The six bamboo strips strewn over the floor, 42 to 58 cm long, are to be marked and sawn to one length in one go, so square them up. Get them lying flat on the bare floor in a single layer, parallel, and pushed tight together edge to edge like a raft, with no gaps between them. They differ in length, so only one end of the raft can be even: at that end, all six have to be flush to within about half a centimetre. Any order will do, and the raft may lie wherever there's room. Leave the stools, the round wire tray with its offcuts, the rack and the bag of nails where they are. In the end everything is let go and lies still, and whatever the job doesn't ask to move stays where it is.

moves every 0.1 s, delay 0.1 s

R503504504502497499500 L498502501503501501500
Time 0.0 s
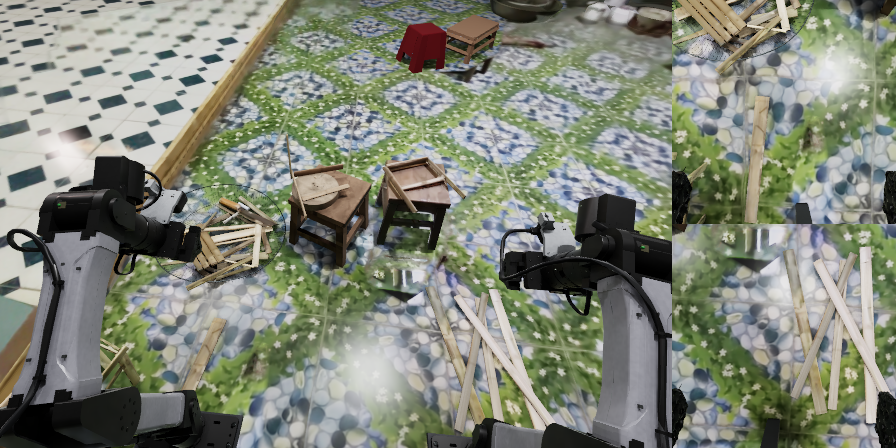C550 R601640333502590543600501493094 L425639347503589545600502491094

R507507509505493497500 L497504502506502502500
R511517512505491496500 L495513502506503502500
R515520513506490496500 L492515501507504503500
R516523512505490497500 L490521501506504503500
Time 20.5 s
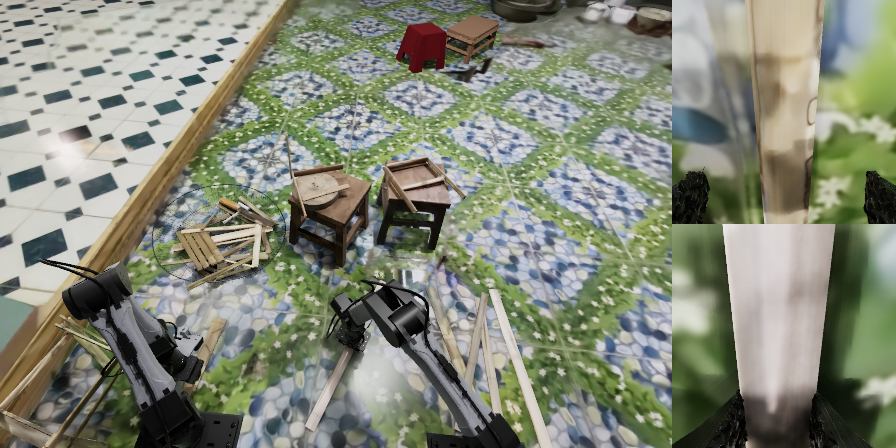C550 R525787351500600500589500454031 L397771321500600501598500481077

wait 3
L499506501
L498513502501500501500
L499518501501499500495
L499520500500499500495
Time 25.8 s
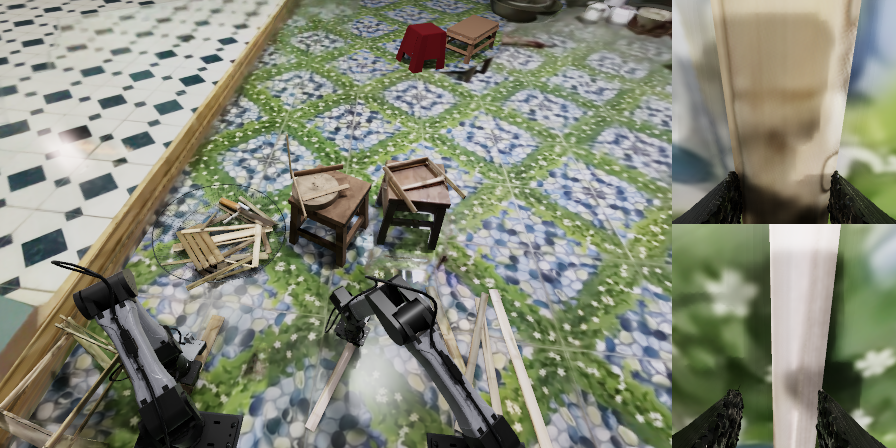C550 R524779352499600502588502453039 L397781320500600501598501482043

R503497495 L499488502
R502496498 L499490503
R502496498 L499490502
R502496498 L499490502
R502496498 L499490502
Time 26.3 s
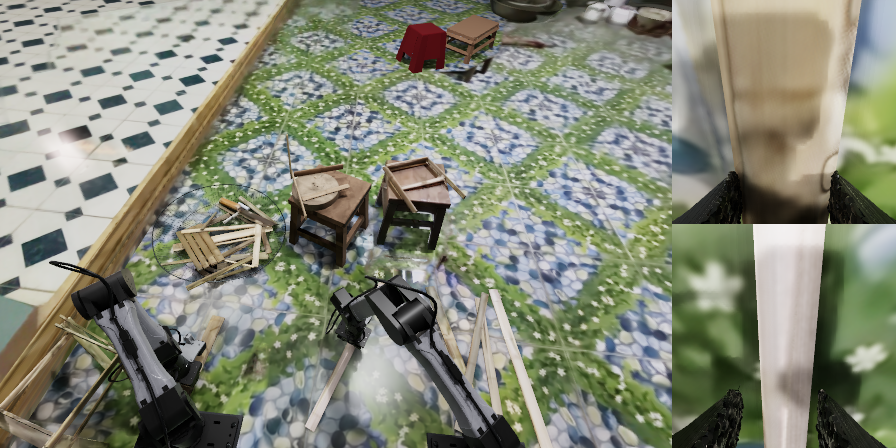C550 R524779351500600501588501453039 L397780320499600501598501482043

R502497499 L499492502
R502499498 L500496501
R502501498 L501499499
R501501499 L502500498
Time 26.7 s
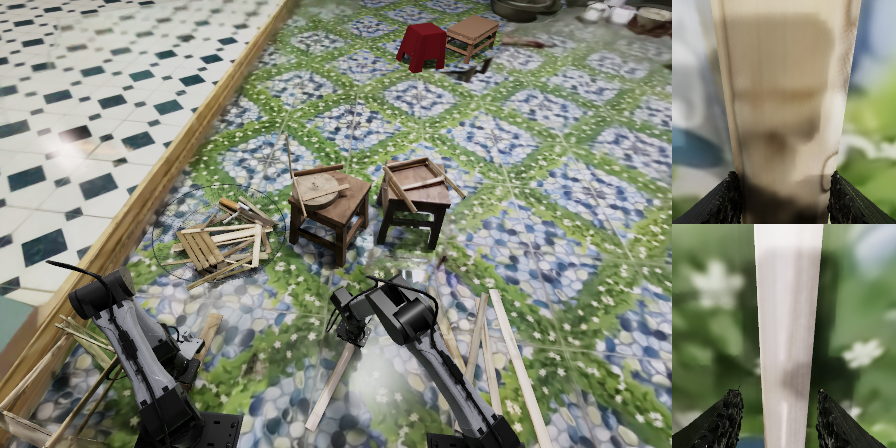C550 R524778351500600501588500453039 L396778321499600502598502482043

hold
hold
hold
hold
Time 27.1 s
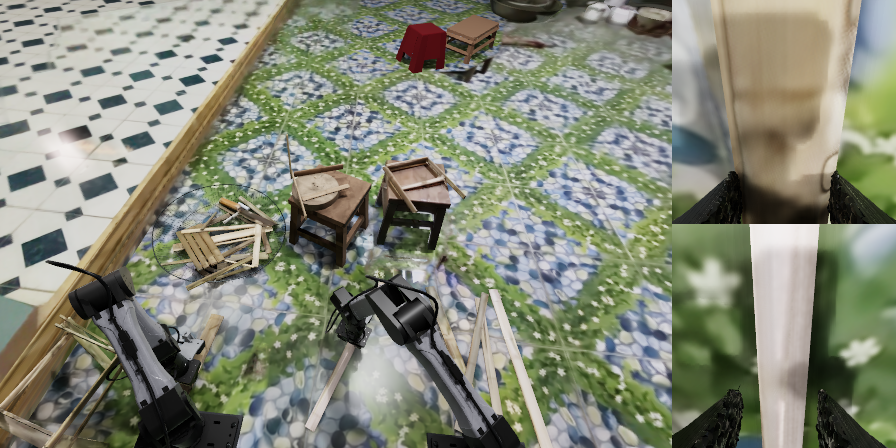C550 R525778351501600500588500453039 L397778320499600501598501482043

R504497507503497502500 L506499507499497500490
R507493514506494504500 L514498513498494499490
R517491517508492504500 L521497520498493499490
R522490524510490505500 L525496526498494499490
R531493524509491505500 L526497528498494500490
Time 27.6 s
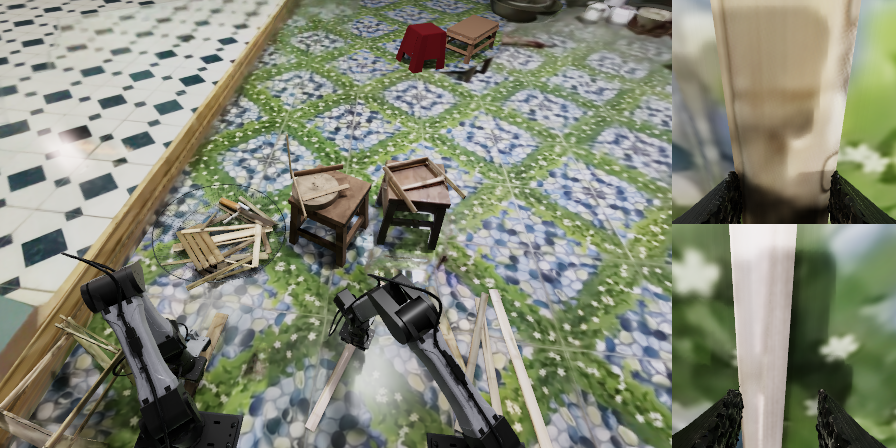C550 R530776349500600501591500458039 L404777323501600498599498483043

R535496521508491504500 L525497530498495500490
R538500515506491502505 L526498530499496500490
R538501512506490502505 L527499528498497500490
R524499513506492502500 L519499519498497500490
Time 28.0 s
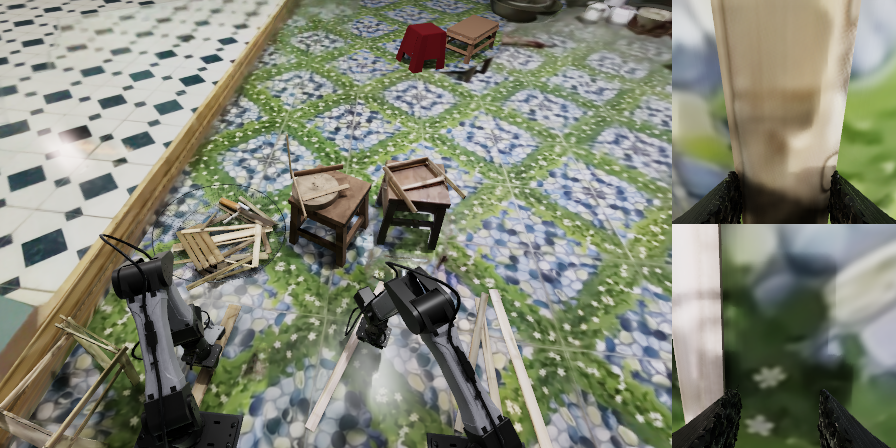C550 R542776350500600502593501462042 L412777331501600497598498483043

R525499512506492502500 L520499518499497500490
R528498513506492502500 L523500519499498500490
R523498511506493502500 L518500517
R530500511505494501500 L522500522500500501490
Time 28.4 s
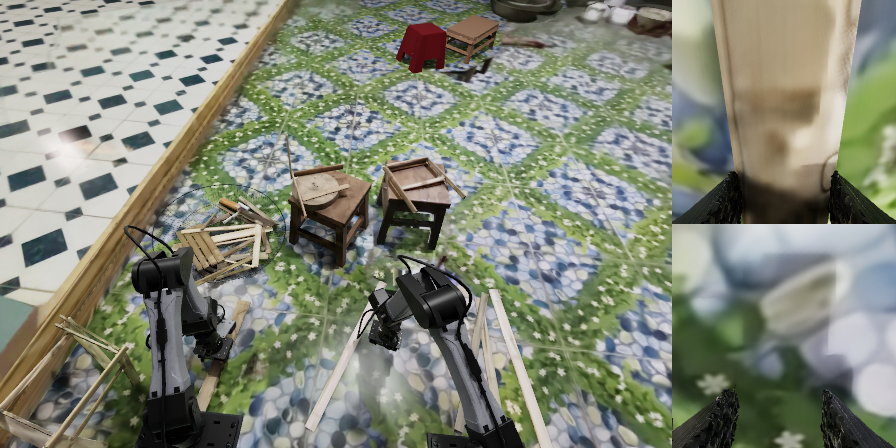C550 R553776348500600501595500468043 L420777337501600495598498481043

R532500510505493501500 L525500522
R525499510505493501500 L520500517
R530499510505494501500 L525500518500500500490
R533499510505493501500 L528501517500500500490
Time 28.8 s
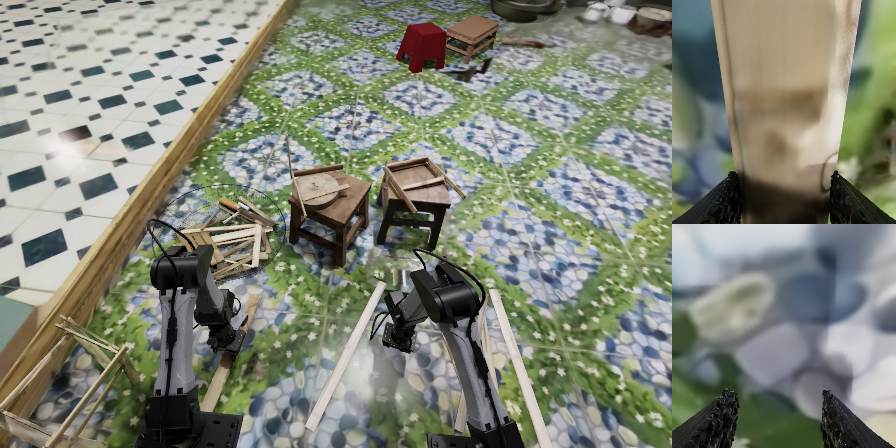C550 R562777347501600500596499471043 L427776342500600496598499480043

R525499510505494501500 L522501514
R530500509504494501506 L527502516500500500490
R533500508504492500506 L530502514500499500490
R525500507504493500500 L523503511
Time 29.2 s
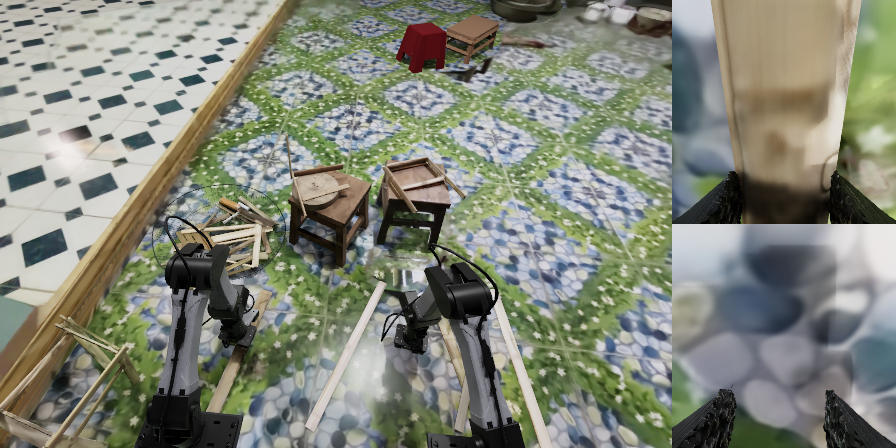C550 R572777345501600500597499475049 L436776347500600496597500477043

R531500506504493500500 L528504510500500500490
R534500506504493500500 L532504508
R542500504503492500500 L539505509499500500490
R547500504503493500500 L544506508499501500490
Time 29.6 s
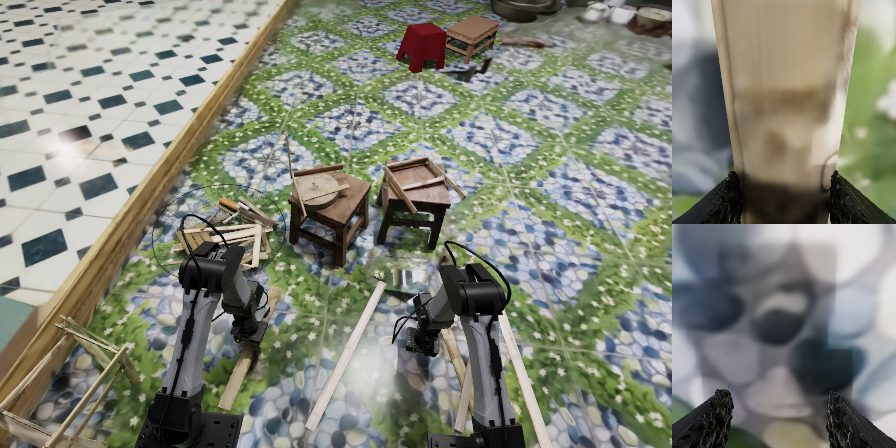C550 R581777343501600498598498478049 L444775350499600498597500475043

R546500503503491500505 L544507503498501500490
R544500502503490500505 L542509497497500501490
R543500502503490500500 L540510493497499501490
R544499502503490500500 L540512489496499501490
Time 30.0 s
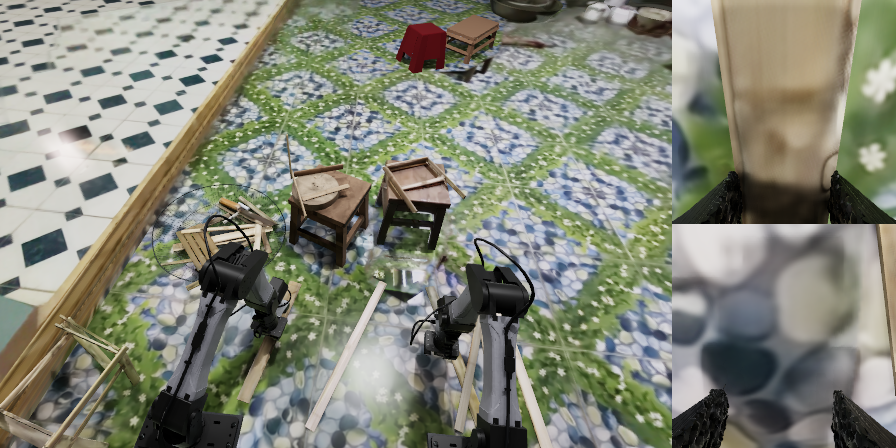C550 R597777341501600497598499482053 L462773354500600501595500470043

R544499501503491500500 L539513487496500501490
R544499501502491500500 L539513487496500501490
R544499502502491500505 L539512485497500501490
R544499502501491500505 L539512484497499502490
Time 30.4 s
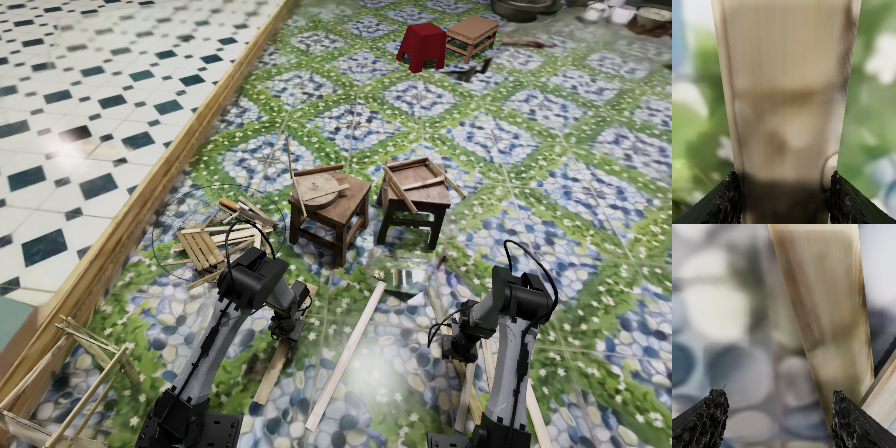C550 R609777338500600497599499486054 L474774352500600500594500467043

R544500501501491500500 L539513482497499502490
R543501497499491501500 L538514482497499502490
R542502495499491501500 L536514480497499502490
R541504493498491502500 L535514479497499502490
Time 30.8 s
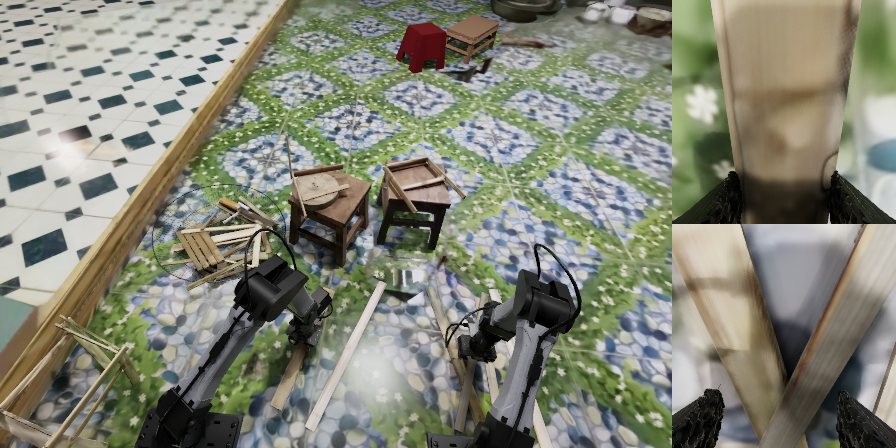C550 R625776339500600499600499491058 L490774348500600501593500464043

R540506489497491502505 L534515478497500502490
R539508487497492503505 L534516478497500502490
R535511485496492503500 L534516477497500503490
R532514483495493504500 L533516476496500503490
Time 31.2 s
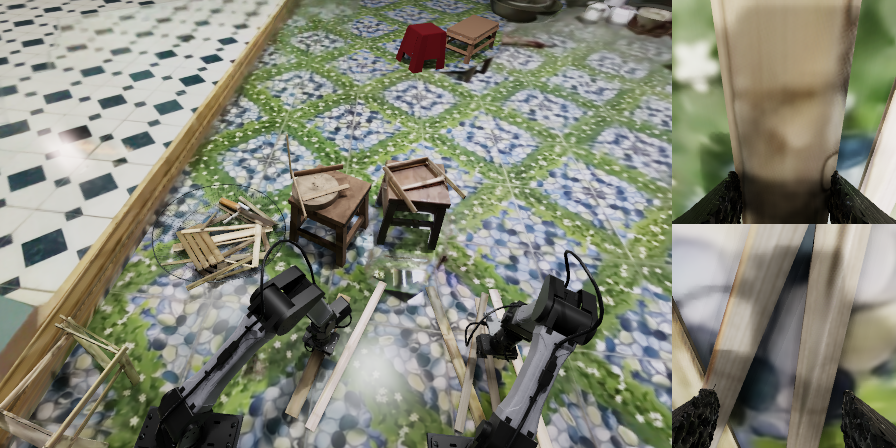C550 R638773340501600501600499494062 L501774343500600501592501461043

R528516483495494504500 L531516476497500503490
R526516484496495503500 L529516476497500503490
R523515485497496503500 L527517479497501502490
R521515487497497502500 L527517481498502501490
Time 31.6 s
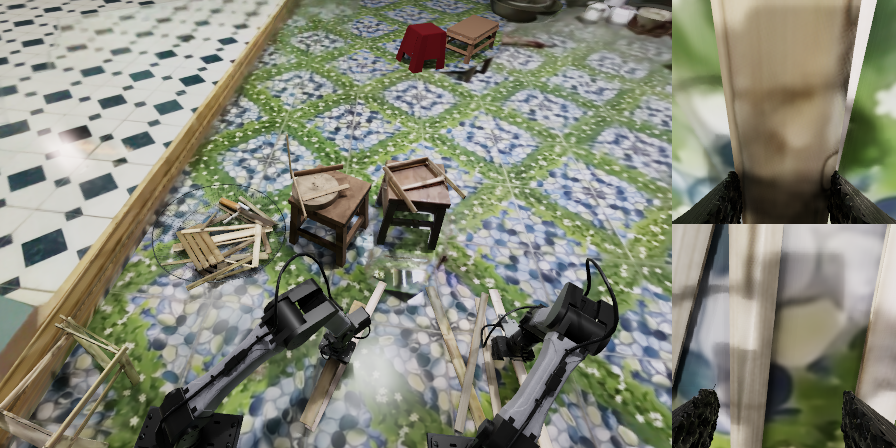C550 R651773338501600500600499498062 L515775337499600501591501458043

R519516489497497502500 L524517483499502501490
R517516489498498502500 L522517484499502500490
R514516489497498502500 L518517486
R512517488497498502500 L516517487498501501490
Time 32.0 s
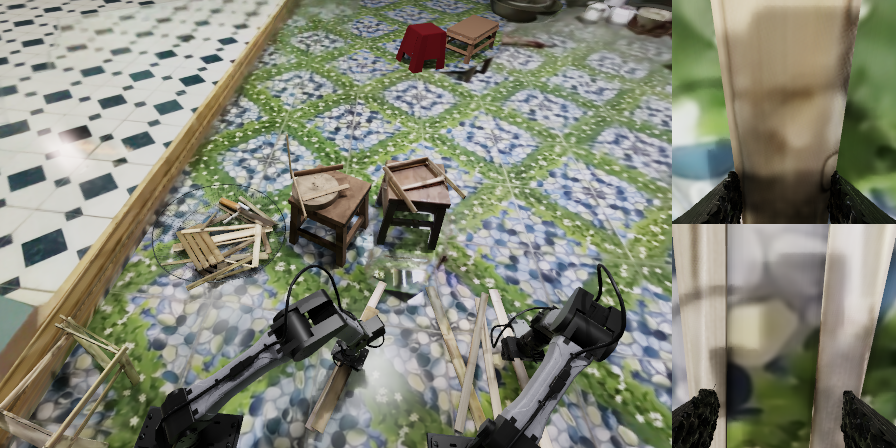C550 R658773338502600501600498498062 L524776333501600502589500455043

R510517489497498502505 L511517489
R509517489498499502500 L509518489
R508517488498499502500 L504520489
R508517488498499502500 L502522489
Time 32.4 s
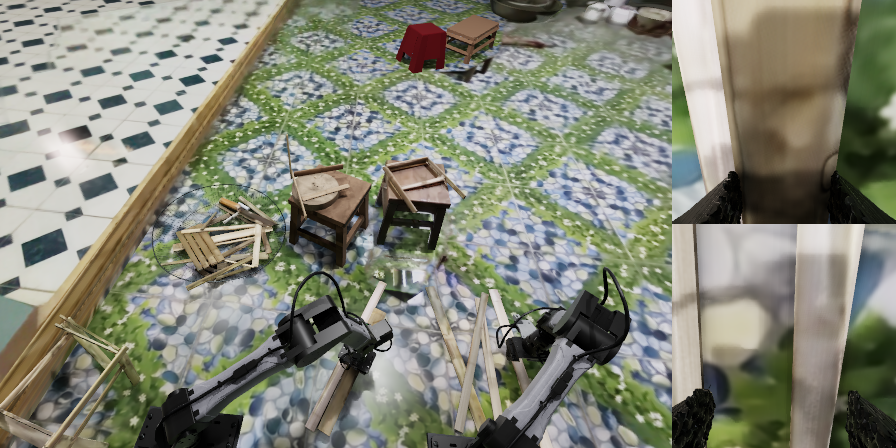C550 R662773338502600501600498499067 L528776332502600502589500454043

R507517489497499502500 L500523490
R507517489497498502500 L500524491
R506517489497498502500 L500524492
R505517488497499502500 L500523493
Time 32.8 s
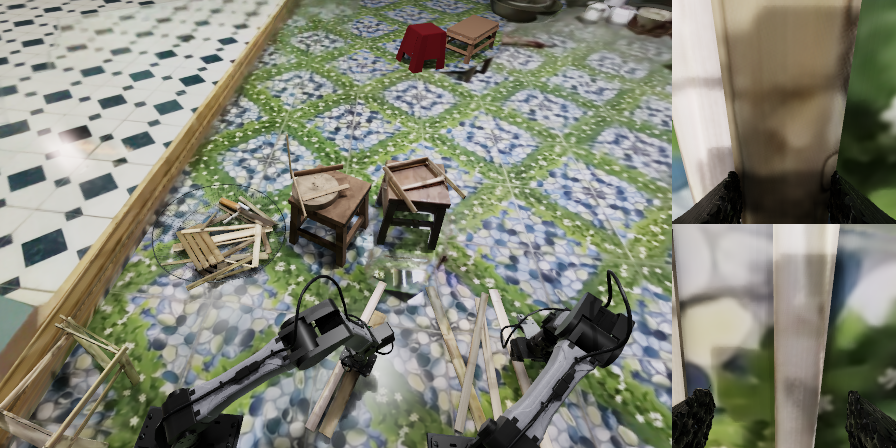C550 R665773338502600502600498500067 L528779331501600501589500454043

R505517489 L500522493
R506517490498500501500 L500522493
R506518490 L500520493
R503518489 L499519493
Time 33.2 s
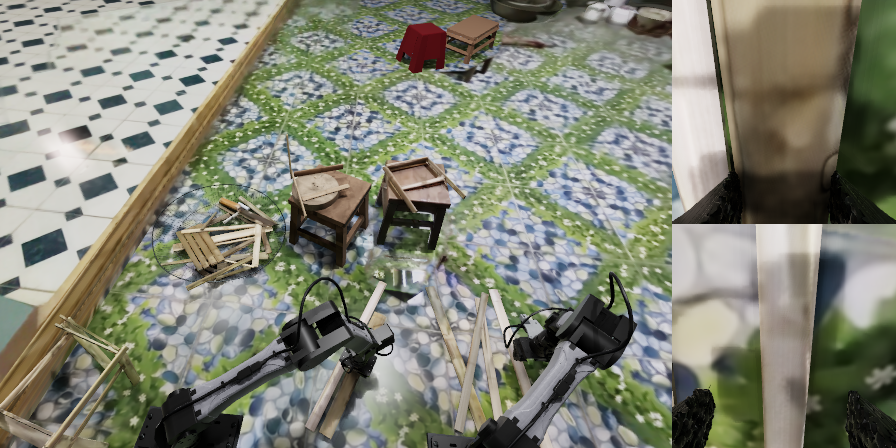C550 R667773338502600502600498500067 L528781331500600501589500454043

R501518489 L499517493
R499518489 L500515494
R499518489 L500515494
R499518489 L500515494
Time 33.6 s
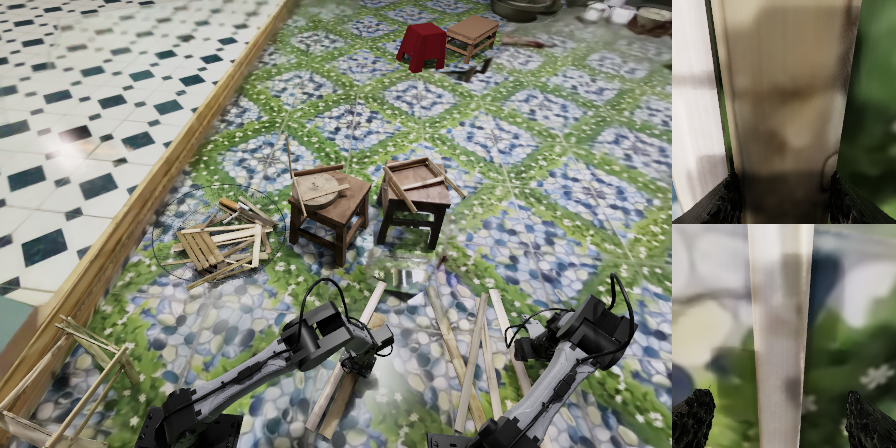C550 R668774338503600502600497500067 L528783331500600501589500454043

R499515490 L499513494
R501508494 L500508496
R503501500 L503502499
R504498503 L502501500
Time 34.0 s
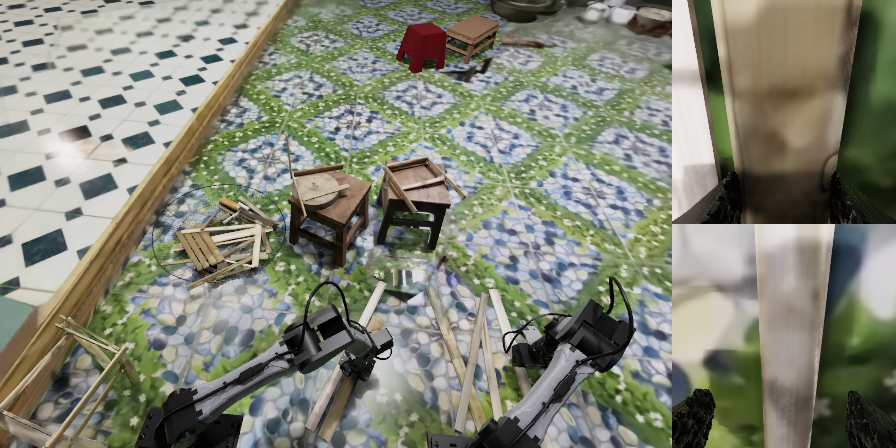C550 R667778335500600500600500500067 L528786329499600500589501455043

R502499502
R501499502
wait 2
R501504501
R501508501
R501512501
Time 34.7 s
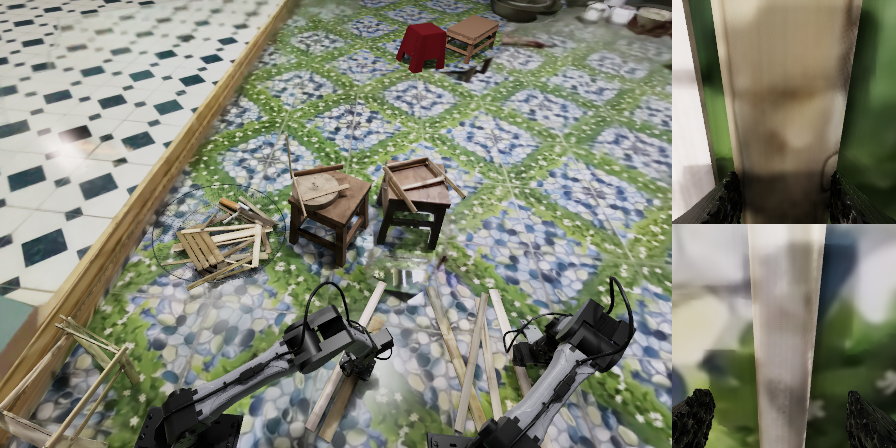C550 R668778336501600500600499500067 L528786329499600500589501455043

R499514500
R499513499500499500495
R500511500501499500495
R502510502
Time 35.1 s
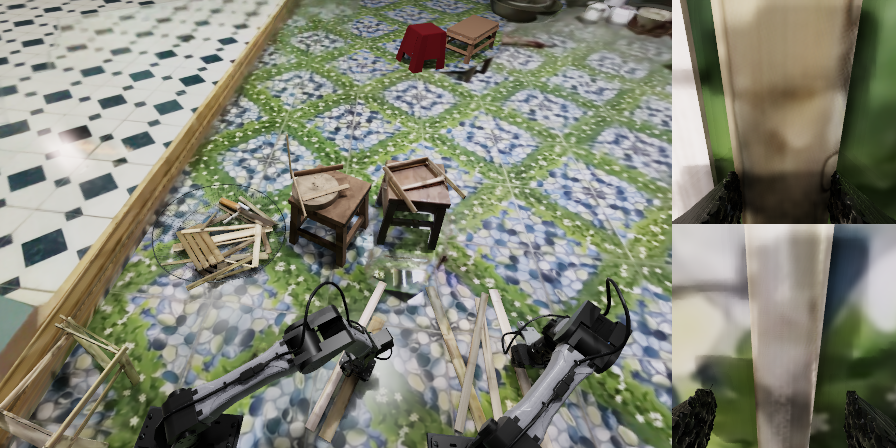C550 R667781335500600499600500500064 L528786329499600500589501455043

R503511503
R503511502
R502511501
R502511500
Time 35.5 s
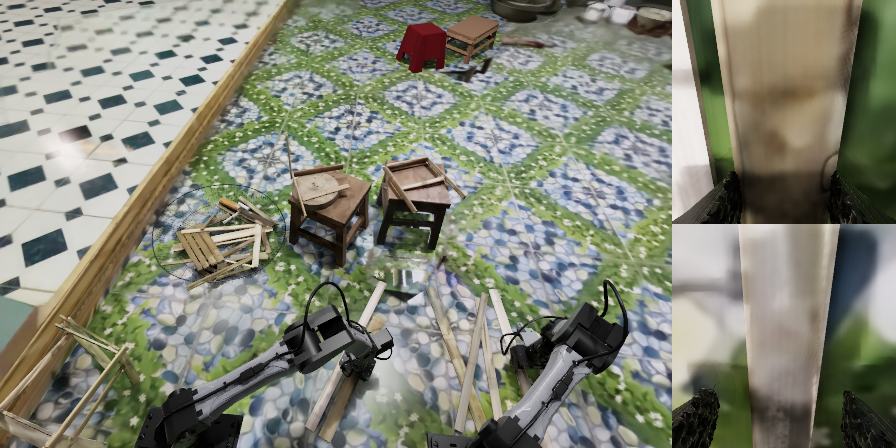C550 R667784335500600499600500501062 L528786329499600500589501455043

R502510501
R503507501
R503505501
R503503502
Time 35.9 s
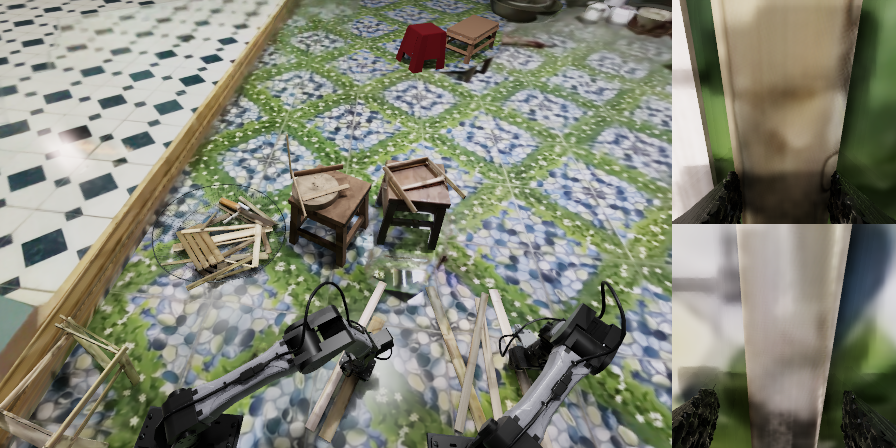C550 R667786335500600499600500501062 L528786329499600500589501455043

R503503502
R502503501
R502503501
R501502500
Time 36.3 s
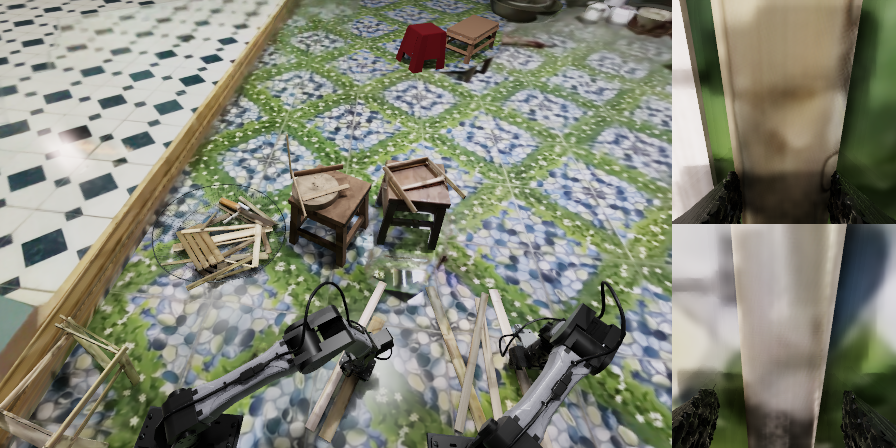C550 R668786336500600500600500501062 L528786329499600500589501455043

R501502500
hold
hold
hold
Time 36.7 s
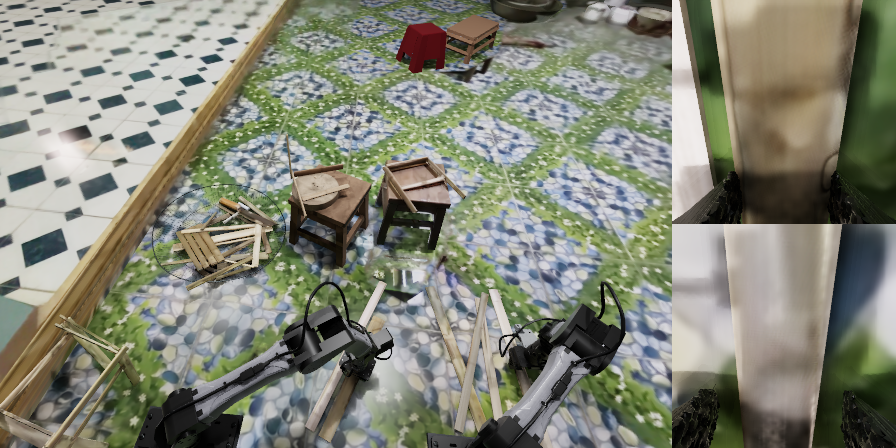C550 R668787336501600500600499501062 L528786329499600500589501455043

hold
hold
R500499500500500500461 L500500500500501500514
R500499500500500500461 L500500500500501500507
R500499500500500500480
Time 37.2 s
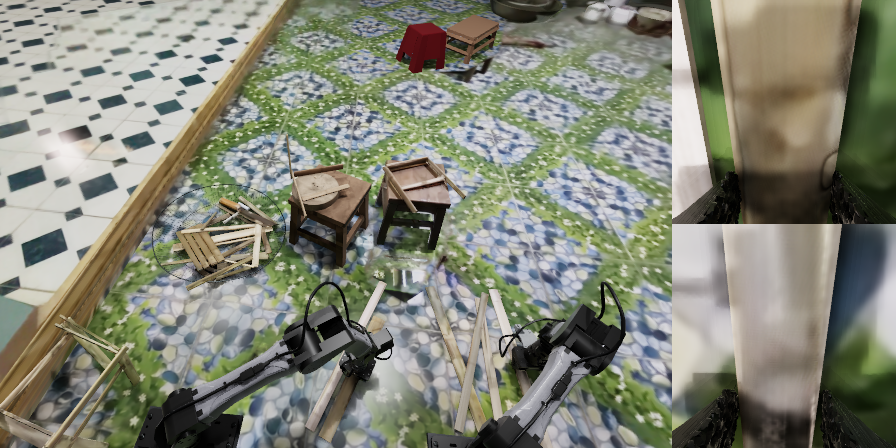C550 R668787336501600500600499501039 L528786329500600500589500455049

R500499500500500500488 L500499501
R500499500500500500488 L501496502
R500499500500500500488 L502494502501501499500
R500496501 L503487503
R501494501 L505481504502500499500
R504483504501500499490 L505474504
R507473506501500498490 L506467505
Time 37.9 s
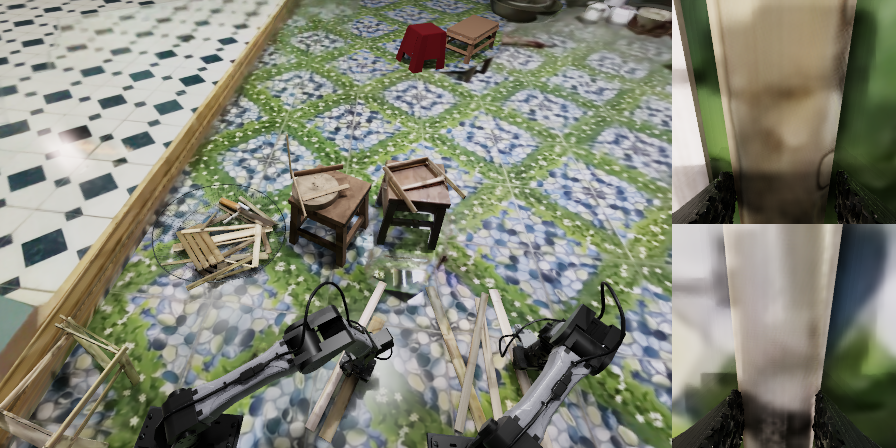C550 R668787336501600500600499501035 L528786329499600499589500455050

R505472504 L506467505
R504471504501500499490 L506469505
R504471504 L502474503501501499500
R504472504501500499490 L499479501501500500500
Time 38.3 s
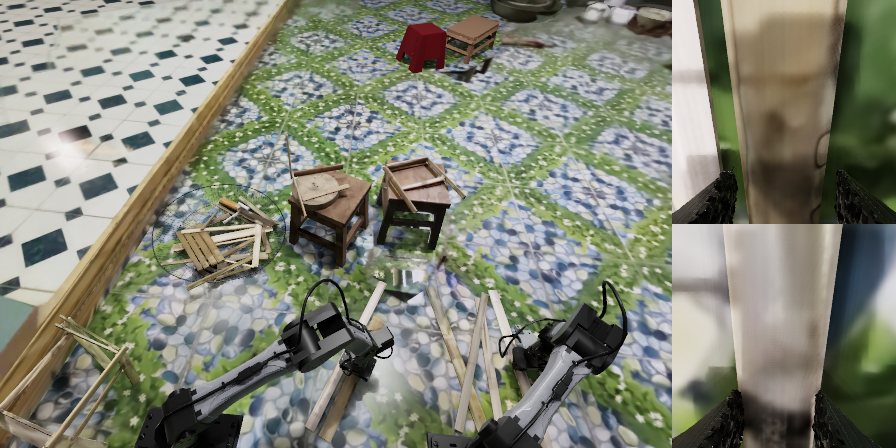C550 R667785334500600500600500501035 L527782328500600499589500455050

R505475504 L501481502
R507477507 L504480503
R507478507 L507479506
R507478507 L508479507
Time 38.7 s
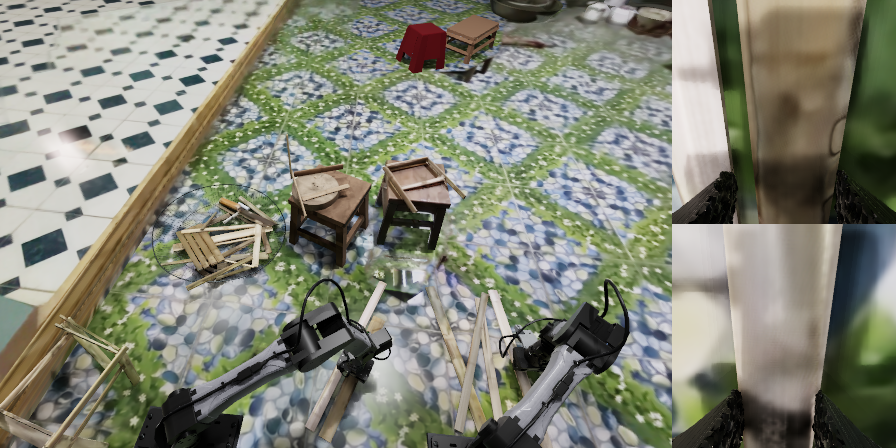C550 R666784334500600499600500501035 L526783327498600498589501455050

R507478507 L508478507
R507478506 L508478506
R506480506 L508480506
R504487504 L505487504
R500496500 L500496500
